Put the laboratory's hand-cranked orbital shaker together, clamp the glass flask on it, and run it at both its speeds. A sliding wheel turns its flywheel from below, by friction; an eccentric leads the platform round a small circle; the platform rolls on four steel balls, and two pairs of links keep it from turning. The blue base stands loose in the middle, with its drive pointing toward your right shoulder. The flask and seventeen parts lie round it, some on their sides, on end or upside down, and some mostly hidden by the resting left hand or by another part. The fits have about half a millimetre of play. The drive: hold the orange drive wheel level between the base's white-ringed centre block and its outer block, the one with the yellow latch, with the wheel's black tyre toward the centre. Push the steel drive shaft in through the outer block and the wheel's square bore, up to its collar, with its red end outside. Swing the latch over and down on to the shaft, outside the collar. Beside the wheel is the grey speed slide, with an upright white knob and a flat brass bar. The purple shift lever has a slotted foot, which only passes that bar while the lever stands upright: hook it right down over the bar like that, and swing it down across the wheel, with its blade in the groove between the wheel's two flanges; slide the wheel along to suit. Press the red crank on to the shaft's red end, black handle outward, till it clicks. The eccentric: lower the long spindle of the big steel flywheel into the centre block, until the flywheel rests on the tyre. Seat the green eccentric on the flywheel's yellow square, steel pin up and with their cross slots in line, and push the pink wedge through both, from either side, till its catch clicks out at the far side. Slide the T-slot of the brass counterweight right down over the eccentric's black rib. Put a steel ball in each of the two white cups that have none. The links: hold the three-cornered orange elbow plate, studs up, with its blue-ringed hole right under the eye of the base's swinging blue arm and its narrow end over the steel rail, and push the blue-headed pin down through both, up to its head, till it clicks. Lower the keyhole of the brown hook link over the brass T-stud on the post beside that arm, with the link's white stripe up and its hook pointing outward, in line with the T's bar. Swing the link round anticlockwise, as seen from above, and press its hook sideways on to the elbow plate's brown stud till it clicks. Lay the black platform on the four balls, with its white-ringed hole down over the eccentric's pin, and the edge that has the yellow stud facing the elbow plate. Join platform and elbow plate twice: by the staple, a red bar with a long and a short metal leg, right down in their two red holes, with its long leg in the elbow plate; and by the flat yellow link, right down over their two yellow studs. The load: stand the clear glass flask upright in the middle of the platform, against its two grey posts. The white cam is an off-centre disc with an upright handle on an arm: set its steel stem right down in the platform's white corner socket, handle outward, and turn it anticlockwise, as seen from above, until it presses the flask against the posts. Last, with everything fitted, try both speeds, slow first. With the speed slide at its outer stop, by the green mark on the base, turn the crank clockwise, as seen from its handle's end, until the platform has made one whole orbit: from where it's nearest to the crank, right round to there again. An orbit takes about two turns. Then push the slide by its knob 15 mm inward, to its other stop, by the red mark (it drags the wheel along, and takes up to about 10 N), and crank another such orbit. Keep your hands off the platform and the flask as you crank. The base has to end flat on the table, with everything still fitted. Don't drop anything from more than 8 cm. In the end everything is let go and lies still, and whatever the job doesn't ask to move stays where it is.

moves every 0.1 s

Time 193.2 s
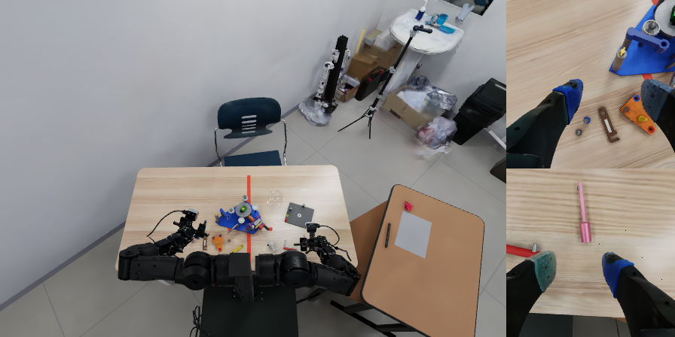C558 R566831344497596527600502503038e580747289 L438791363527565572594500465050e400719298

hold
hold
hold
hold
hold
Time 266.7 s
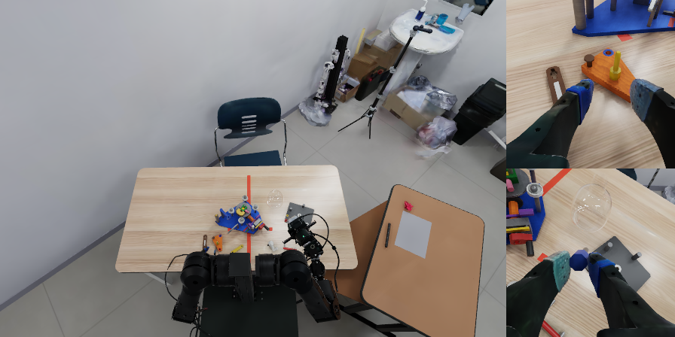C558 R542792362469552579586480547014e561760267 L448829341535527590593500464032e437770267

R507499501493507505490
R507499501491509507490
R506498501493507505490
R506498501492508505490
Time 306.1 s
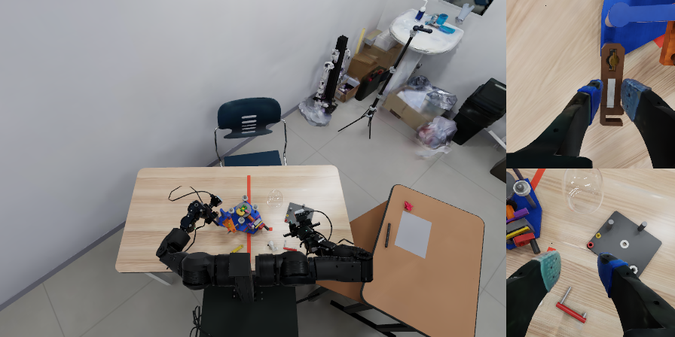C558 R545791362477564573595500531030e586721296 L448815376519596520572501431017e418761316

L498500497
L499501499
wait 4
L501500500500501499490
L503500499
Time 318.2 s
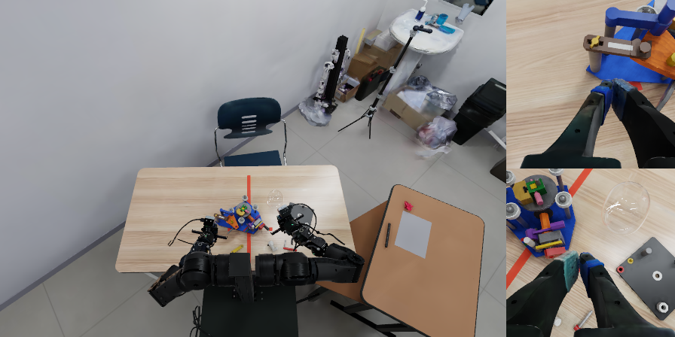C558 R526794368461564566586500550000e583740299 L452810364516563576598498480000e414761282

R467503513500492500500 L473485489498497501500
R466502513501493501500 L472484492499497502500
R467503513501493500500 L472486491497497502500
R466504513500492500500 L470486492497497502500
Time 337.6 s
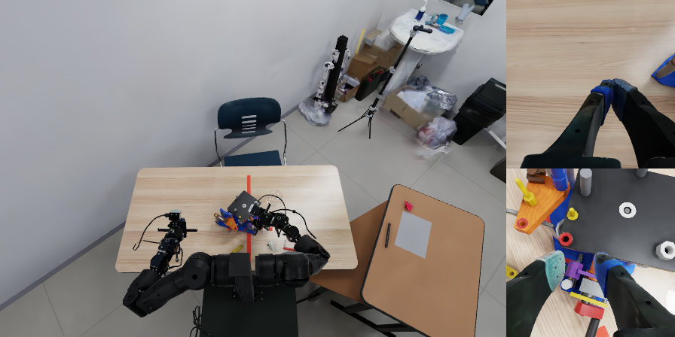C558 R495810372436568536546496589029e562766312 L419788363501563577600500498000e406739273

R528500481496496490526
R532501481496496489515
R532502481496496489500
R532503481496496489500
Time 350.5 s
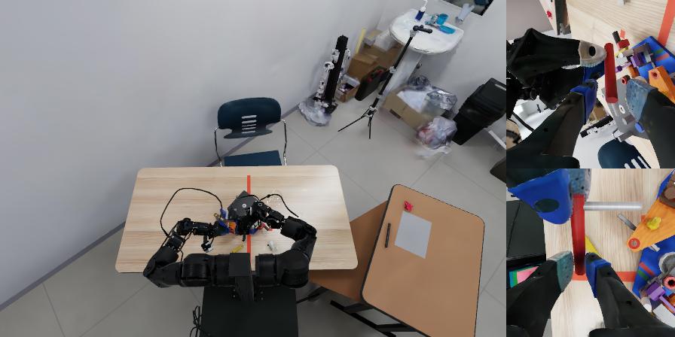C558 R477803350448583481506526596009e551759332 L471798350586550507450586504025e410758298

L506504501
L505503501
L505503501
L504503502
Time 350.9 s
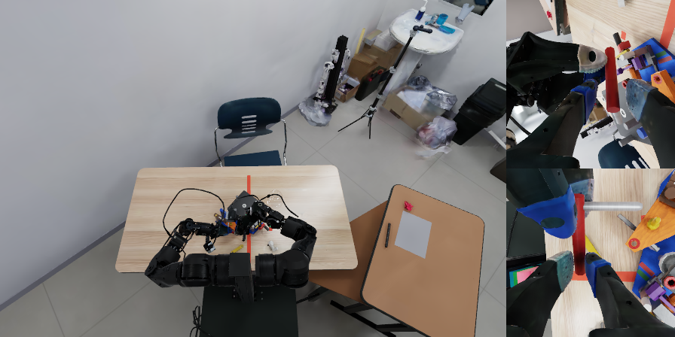C558 R477803350448583481506526596009e551759332 L473799350586550507450586504025e411759298

L502502501500499500474
L500501501500499500474e498497503
L499501501500500500486e497496502
L498501501499500501490
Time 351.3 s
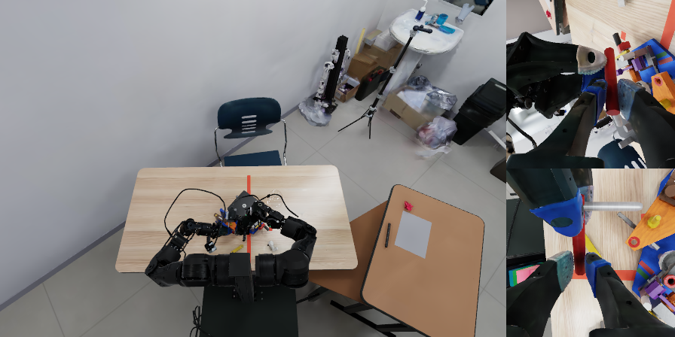C558 R478803350448583481506526596009e551759332 L474800351586550507450586504010e411759299

L499500501500500501490
L499500501500499500490
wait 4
R499500499500500500526
R498499499500500500526
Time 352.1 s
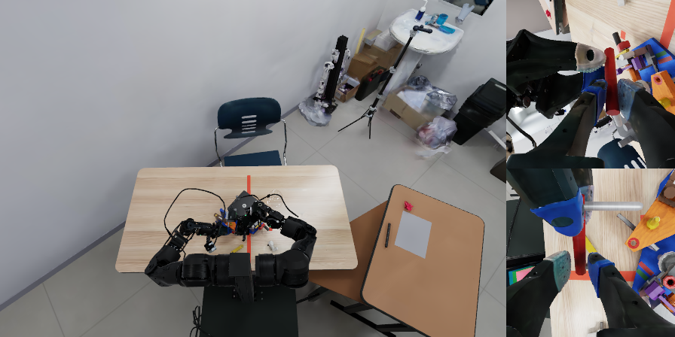C558 R477803350448583481506526596022e551759332 L473800351586550508449586503010e411759299

R505491504501501499520
R513484510
R518478510
R519478505500500499500
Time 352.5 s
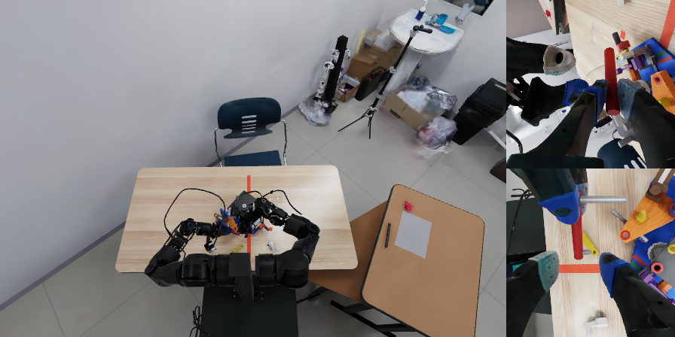C558 R481796353447583482507526596033e553757333 L473800351586550508449586503010e411759299

R510485500
R505495501
R502500499
R502501499
R502501500
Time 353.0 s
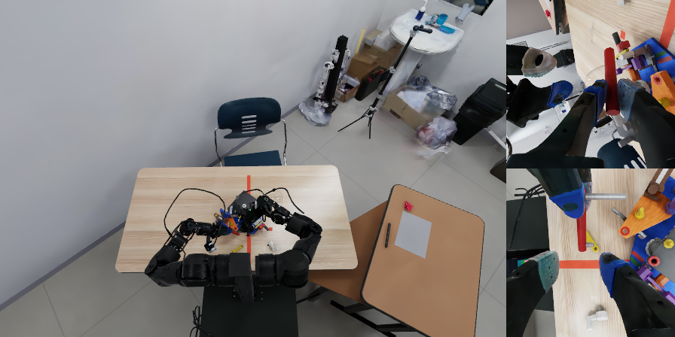C558 R482794353447583482507525596033e555755334 L473800351586550508449586503010e411759299

R502501500
hold
hold
R508502499501507501500
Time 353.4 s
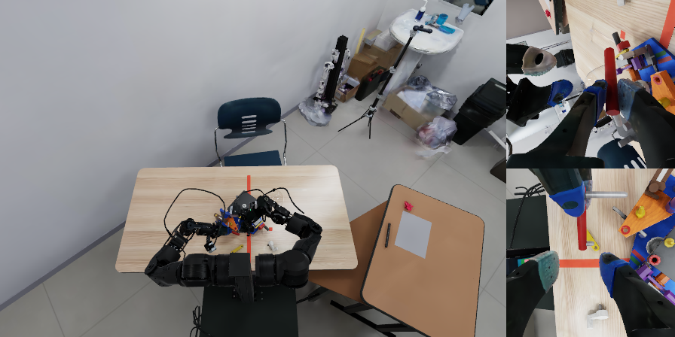C558 R483794353447583482508525596033e556755333 L473800351586550508449586503010e411759299

R515504498503515502500
R522504500505518502500
R524500501506516502500
R528496506508516501500 L502499502495495496490
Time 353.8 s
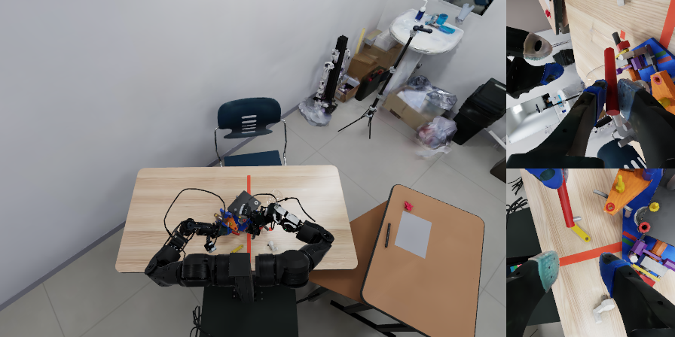C558 R492794354444583501530519594033e566754324 L473800351586550508450587502010e411759299

R531495507508516501500 L504498505490490493490
R534496506507516502500 L504498505488487491490
R536499504507517502500 L504497504488487490490
R538500504506517501500 L503498503488487490490
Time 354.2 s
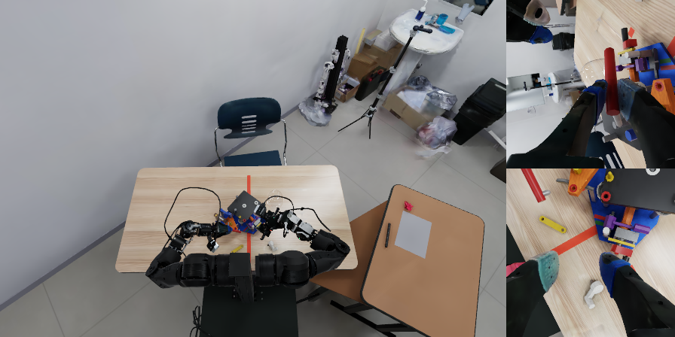C558 R506793357444580523551511585033e577749312 L475799353590541515462590480010e412760297

R537500503506516501500 L503498504489487491490
R524500502504510501500 L502499502493492494490
R524501501503510500500 L502498502493492494490
R529498504505513502500e510478479 L502496505491490492490e500500496
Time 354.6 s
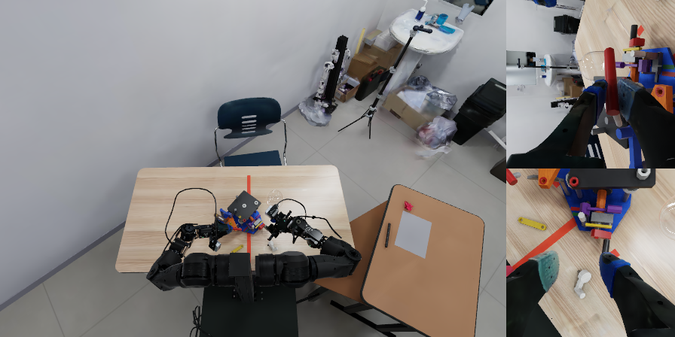C558 R518792358448577538565507576033e583740303 L475798354591535523474590465010e412761295

R525500503504510500500 L502497503493492494490e499499497
R524501501503511500500 L502498503493492495490
R528499503505514502500 L502498504491490493490
R538501504506517501500 L503497504489488491490
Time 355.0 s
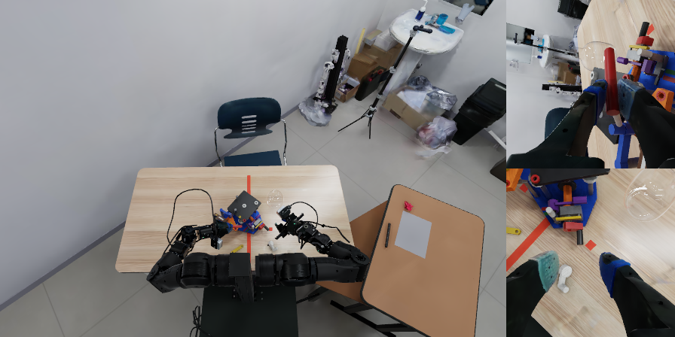C558 R529791361455572553578502563033e585730298 L475797356590530532488587451010e413762293

R535501502505517501500 L503496505488487490490
R532502501504517501500 L504497504488487490490
R529502501505517501500 L504497504489487490490
R524502501506517501500 L504498503488487490490
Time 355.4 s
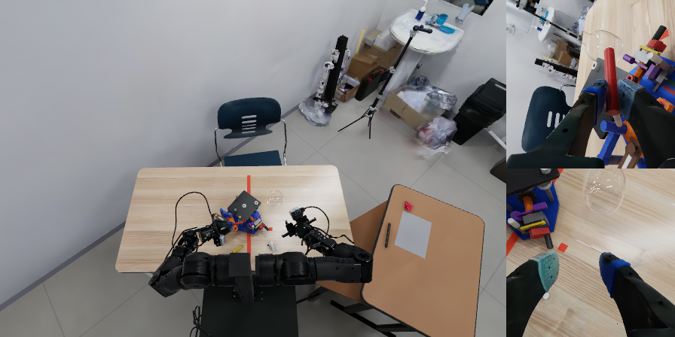C558 R542791363469566568591500542033e586722296 L476796359586525544509578438010e415764289

R521502500505516501500 L504498503488487490490
R510501498502509501500 L504498503488487490490
R503501498 L504498503488487490490
L503499503488486490490
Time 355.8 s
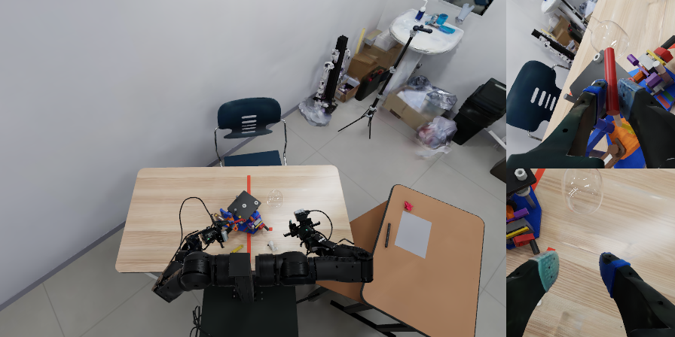C558 R546791363476564573595499531033e586720296 L477796361580523555531564429010e418766285

L503499503488486489490
L503500503488487489490e508504490
L503500503489487490490e508504491
L503501504489487491490
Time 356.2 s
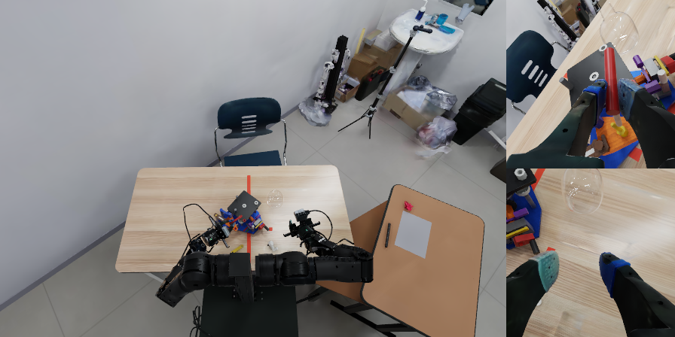C558 R546791362477564573595499531033e586720296 L478796363572523566551547428010e422768281

L504501503488487490490
L503502503488486489490
L503502504489486489490
L503508503493491493490
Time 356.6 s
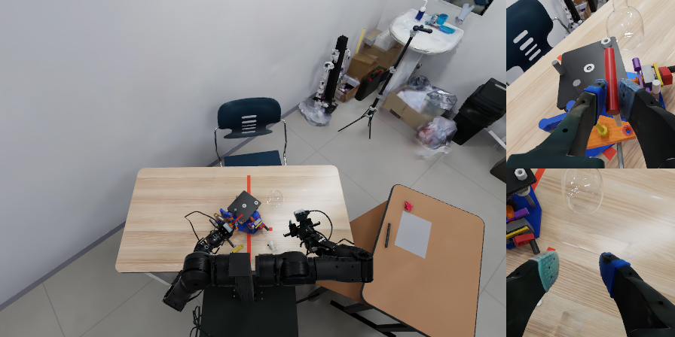C558 R546791362476564573595499531033e586720296 L479798364563525574568528432010e427771278

L502511502498497497490
L500512503
L501509503
L501505504
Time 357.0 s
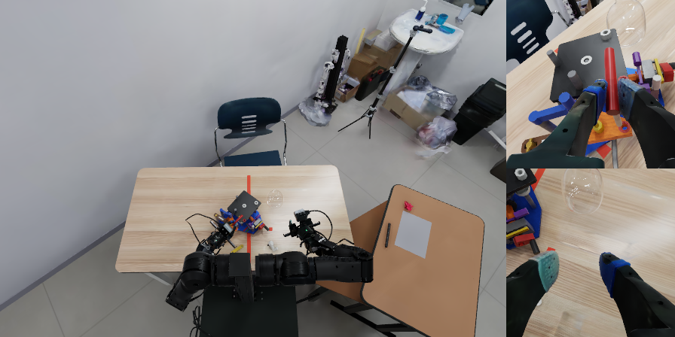C558 R546791362476564573595499531033e586720296 L479802364562525574570526433010e429772278

L501505503
L501505504
L501505504
L501503503
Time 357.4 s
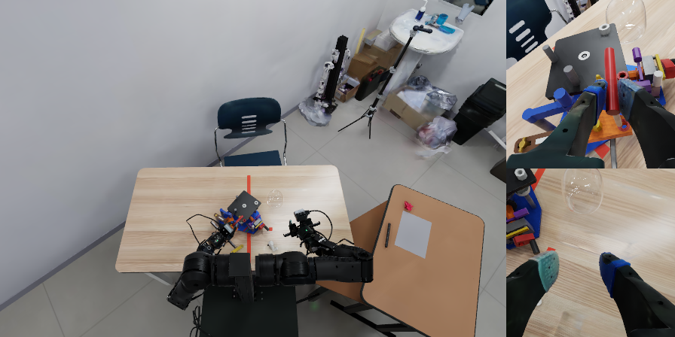C558 R546791362477564573595499531033e586720296 L479805365562526574570526433010e430773279

L500500503
L500498502
L500497502
L500497502
L500498502
L500498502
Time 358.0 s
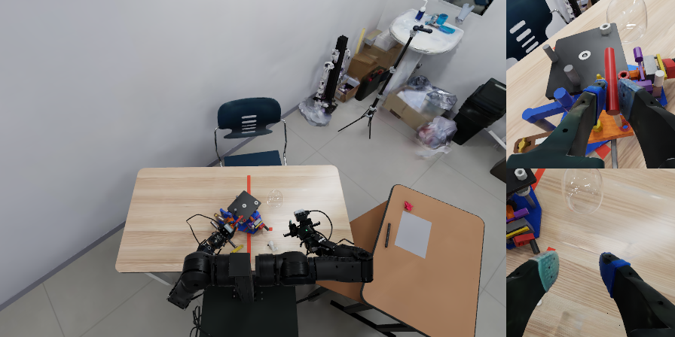C558 R546791362476564573595499531033e586720296 L479805365562525575570526433010e430773280

hold
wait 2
L502501499500502499490
L504501499500506499490
L504503498500508499490
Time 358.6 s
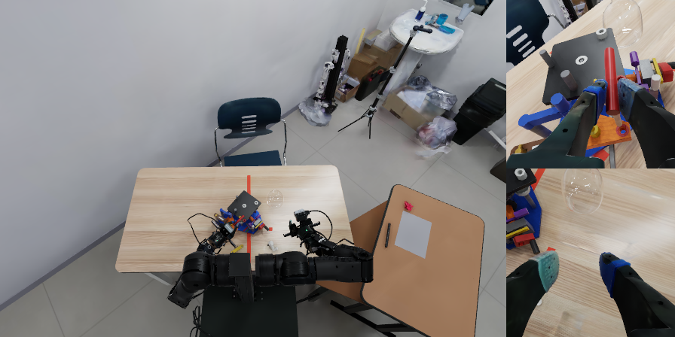C558 R546791362476564573595499531033e586720296 L480805365565523572568525431010e430773281

L503502499500508500490
L501505500500505501490
L500506501
L500509499
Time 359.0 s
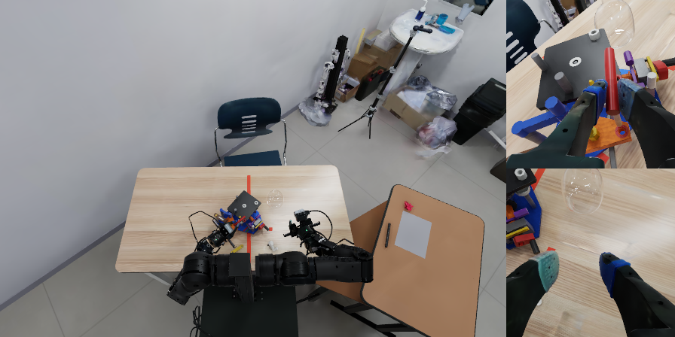C558 R546791362476564573595499531033e586720296 L481807365569523568563526427010e429773284

L500506499
L500503500
hold
hold
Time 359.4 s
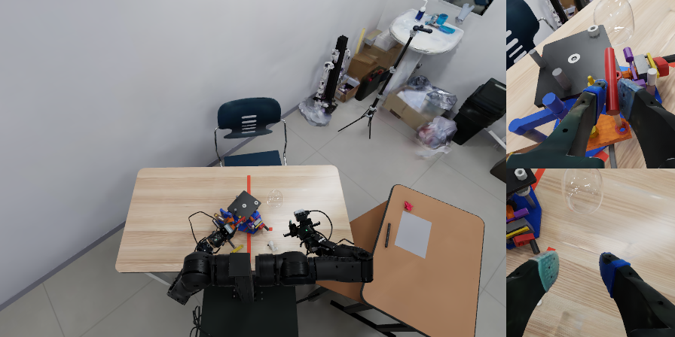C558 R546791362476564573595499531033e586720296 L481808365569524568563526427010e429773284

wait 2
L500501499499500499490
L499501498
L499501499
L499502499
L499502499
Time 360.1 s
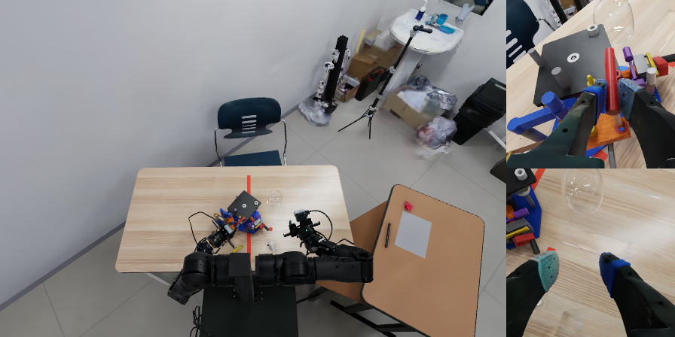C558 R546791362476564573595499531033e586720296 L481808365569523568563525427010e429773284

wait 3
L500501499
L501501499
L501501500
L501502500
hold
hold
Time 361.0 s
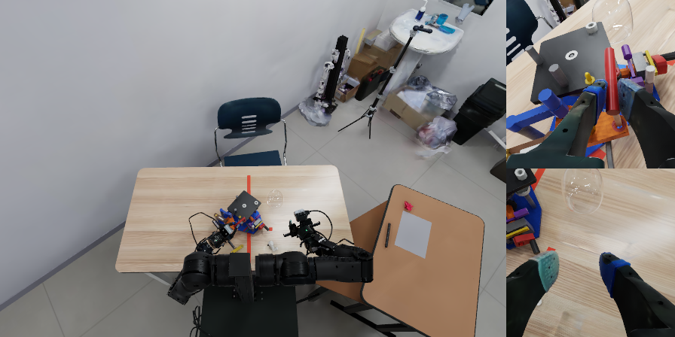C558 R546791362476564573595499531033e586720296 L481809365569524568563525427010e429774284

hold
L500500500
L500502500
L500504500
L501506501
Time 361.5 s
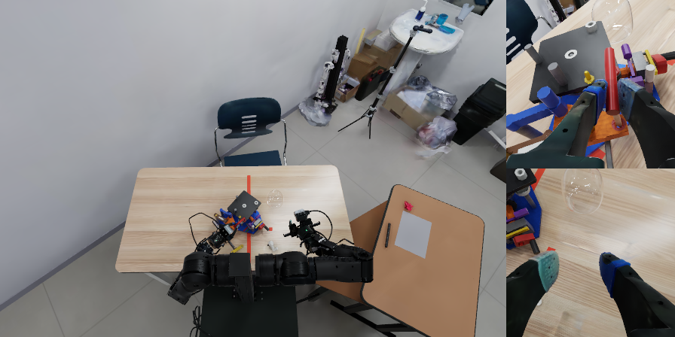C558 R546791362476564573595499531033e586720296 L481810365569523568564524427010e430774284

L501508500
L501506500
L501503500
hold
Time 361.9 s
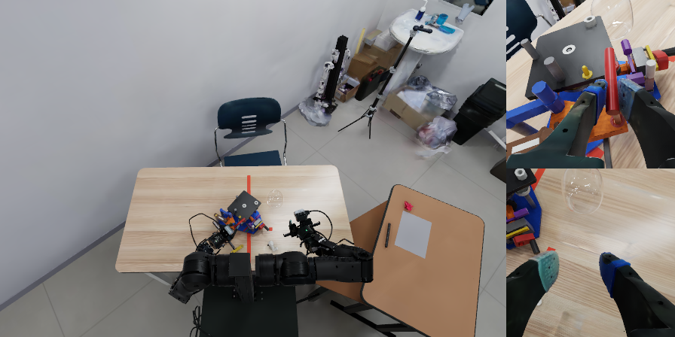C558 R546791362476564573595499531033e586720296 L481812365569524568564524427010e430774285

hold
hold
L501501501500503500490
L501501502500504500490
L501501503
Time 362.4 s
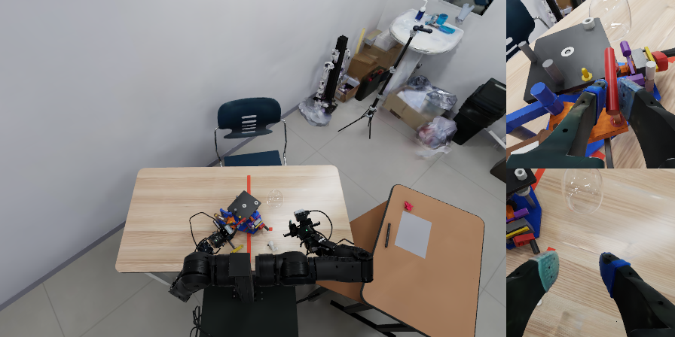C558 R546791362476564573595499531033e586720296 L481812365571523567562524425010e430774286

hold
hold
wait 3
L500501500
hold
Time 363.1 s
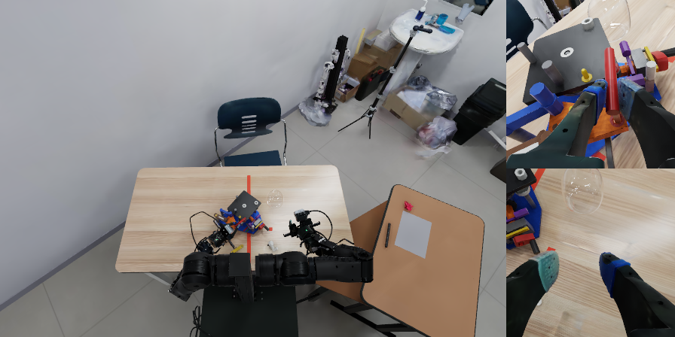C558 R546791362476564573595499531033e586720296 L481812366571523566561525425010e430775287

L500502500
hold
L500503500
L500505500
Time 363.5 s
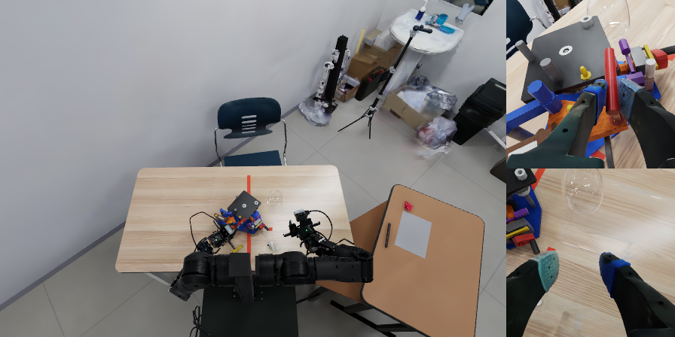C558 R546791362476564573595499531033e586720296 L481813365572523566561525425010e430775287

L500507500
L501508500
L501506501
L500503501
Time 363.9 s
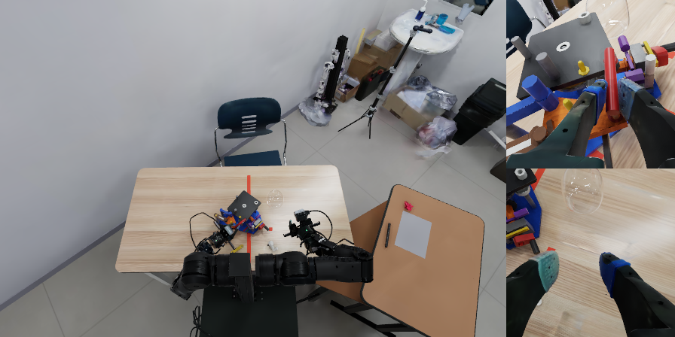C558 R546791362476564573595499531033e586720296 L481815365572522566561525425010e431775288

hold
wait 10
L500501499500500500514
L500500499500500500507
L500499500500500499505
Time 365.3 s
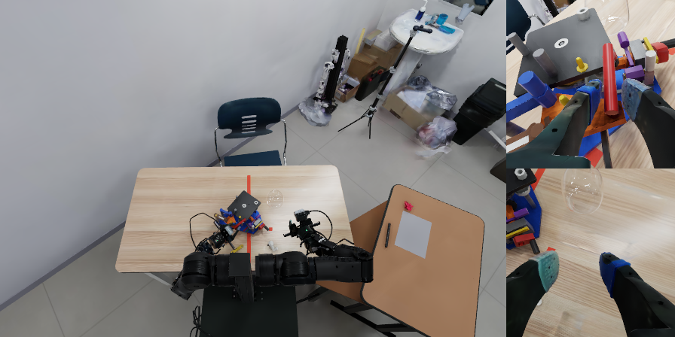C558 R546791362477564573595499531033e586720296 L481816365572524566561525425018e431775288

L501496501
L501497501
L500498500
L500498500
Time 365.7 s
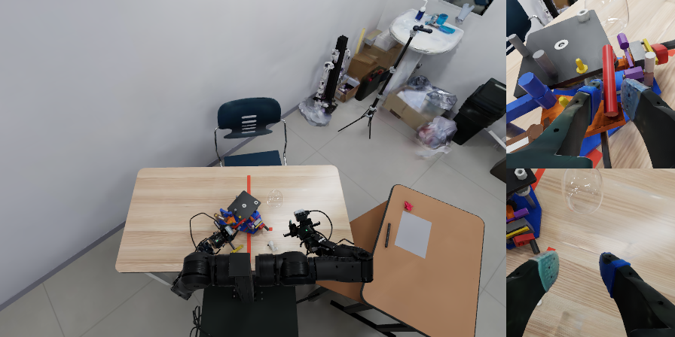C558 R546791362477564573595499531033e586720296 L481816365572523566561525425017e431775288

hold
hold
L489498490
L478496480499500500500
L480500481
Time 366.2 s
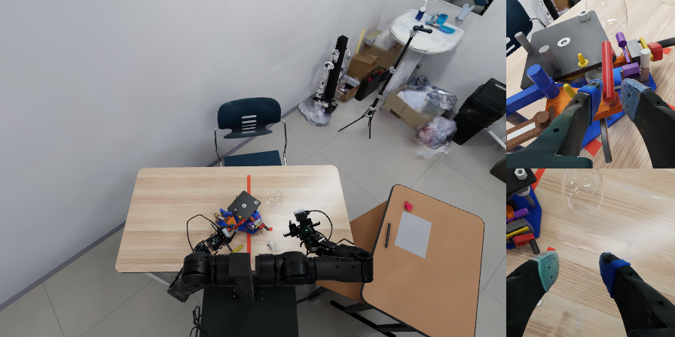C558 R546791362477564573595499531033e586720296 L477814362572523565561524425017e428773285

L484503483493499506500
L488501483489500510500
L489500481488500512500
L491501481488500512500
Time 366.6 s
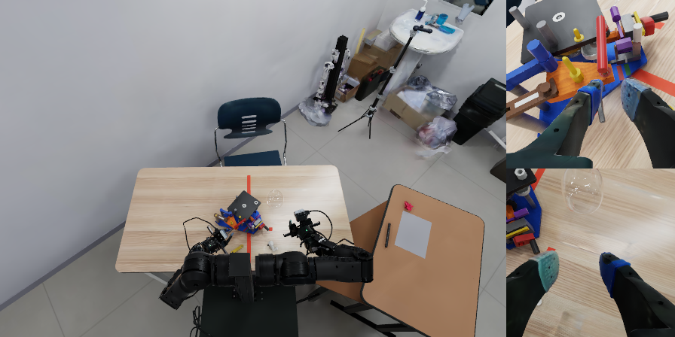C558 R546791362477564573595499531033e586720296 L473814356567540562559522422017e423769280

L494501481487500512524
L495501483487500512524
L497502483487500512515e489490497
L497504482487500512500e489491500
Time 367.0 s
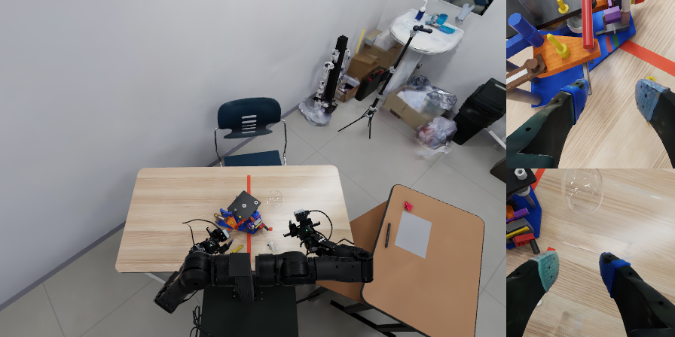C558 R546791362477564573595499531033e586720296 L471815350558561554557517420041e421765277

L498505481486501513500
L499506482486500513500
L501506484487500512500
L503506486487500511500
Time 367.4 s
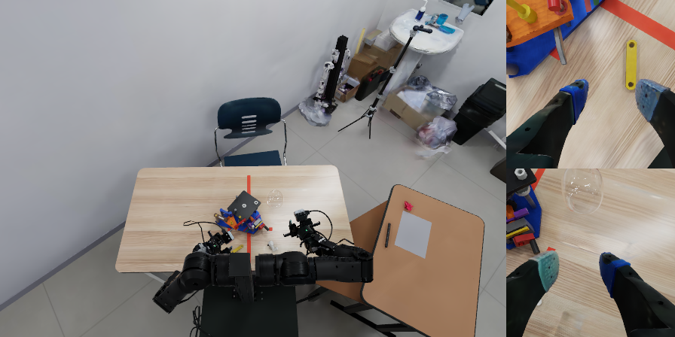C558 R546791362477564573595499531033e586720296 L470819342544581539555510417041e420765278

L504506490488499511500
L505507492488499511500
L505508494488499510500e511514518
L506509496488499510500e512514521
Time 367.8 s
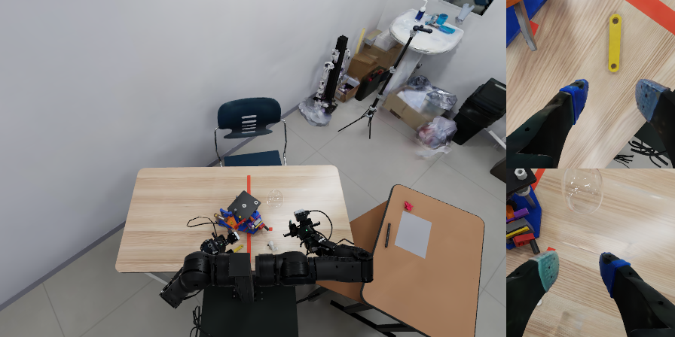C558 R546791362477564573595499531033e586720296 L470823338529593523555503417041e424770282

L505510500493500507500
L506510504497500503500
L503509503498500502500
L502508502
